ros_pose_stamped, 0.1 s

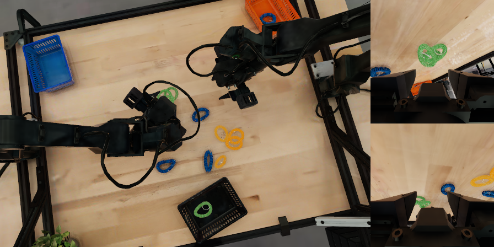R 54 -122 61, -10 52 -85, -99 -16 1, 53. L 49 37 48, 64 -46 -62, 73 61 30, 54. Camera -130 9 714, 15 -2 -99, -20 -98 -1
right_pose: {position: {x: 0.0536, y: -0.1215, z: 0.0607}, orientation: {x: -0.732, y: 0.622, z: 0.214, w: 0.176}}
right_gripper: {position: 0.0534}
left_pose: {position: {x: 0.0491, y: 0.0365, z: 0.0484}, orientation: {x: 0.438, y: 0.786, z: -0.050, w: 0.434}}
left_gripper: {position: 0.0544}

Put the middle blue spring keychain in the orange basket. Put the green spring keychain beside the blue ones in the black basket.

right_pose: {position: {x: 0.0313, y: -0.0975, z: 0.0574}, orientation: {x: -0.730, y: 0.611, z: 0.240, w: 0.192}}
right_gripper: {position: 0.0539}
left_pose: {position: {x: 0.0489, y: 0.0365, z: 0.0490}, orientation: {x: 0.436, y: 0.786, z: -0.051, w: 0.435}}
left_gripper: {position: 0.0554}
